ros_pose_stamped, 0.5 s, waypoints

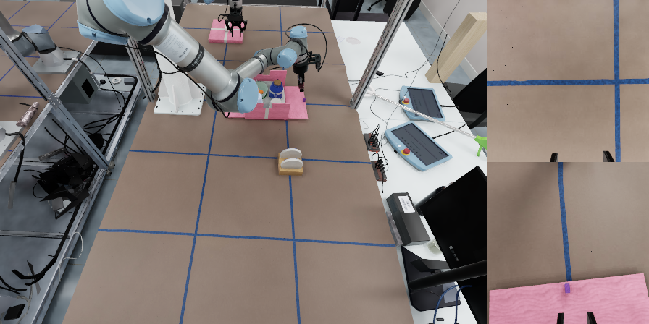R 671 -13 117, 24 -1 -97, -8 -100 -1, 27. L 286 471 136, -1 0 -100, -100 0 1, 49. Camera 401 -1120 1004, -2 56 -83, 100 4 0
right_pose: {position: {x: 0.6706, y: -0.0127, z: 0.1166}, orientation: {x: 0.992, y: -0.041, z: 0.120, w: 0.000}}
right_gripper: {position: 0.0272}
left_pose: {position: {x: 0.2856, y: 0.4715, z: 0.1360}, orientation: {x: 0.708, y: -0.706, z: -0.003, w: 0.001}}
left_gripper: {position: 0.0490}

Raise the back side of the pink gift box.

right_pose: {position: {x: 0.6884, y: -0.0058, z: 0.1148}, orientation: {x: 0.992, y: 0.008, z: 0.128, w: -0.003}}
right_gripper: {position: 0.0273}
left_pose: {position: {x: 0.2208, y: 0.6757, z: 0.1214}, orientation: {x: 0.705, y: -0.710, z: 0.000, w: 0.004}}
left_gripper: {position: 0.0489}
